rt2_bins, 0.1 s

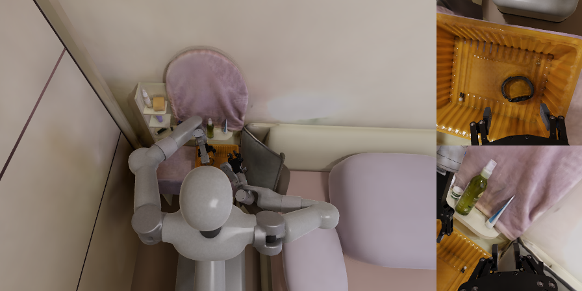R 433 -95 229, 96 25 -15, 28 -73 62, 21. L 482 48 104, -14 -21 -97, -28 95 -17, 70. Camera -139 -28 1381, 47 1 -88, 5 -100 1

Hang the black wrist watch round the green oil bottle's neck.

0 128 128 128 128 128 128 177 126 126 125 132 127 123 1
